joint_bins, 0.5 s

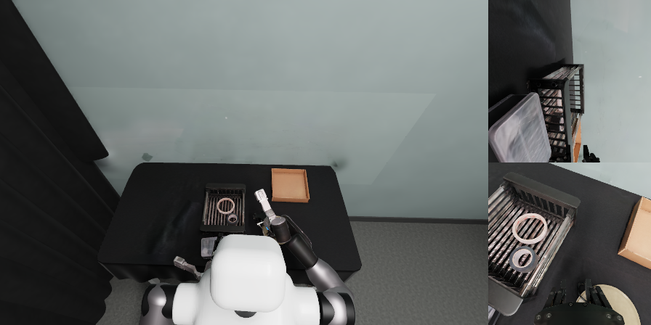R joints 18 23 -38 -116 61 62 -42, 456 -48 127, 64 30 -71, 43 -90 2, 29. L joints 51 11 21 -129 -83 -19 4, 328 126 120, 96 -6 -28, 28 -2 96, 21. Camera -125 4 1234, 63 2 -78, 4 -100 1

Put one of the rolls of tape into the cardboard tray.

170 97 104 163 163 143 103 100 128 128 128 128 128 128 128 75
